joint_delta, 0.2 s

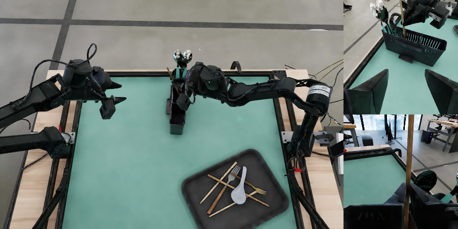R joints -26 105 58 29 2 -4, 231 11 171, 43 84 -32, 90 -43 9, 5. L joints 40 53 41 -26 14 10, 156 206 221, 30 -75 -58, -93 -38 1, 50. Camera -298 21 1016, 42 0 -91, 0 -100 -1

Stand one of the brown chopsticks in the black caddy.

R502501496508503497511 L500500500500500500501
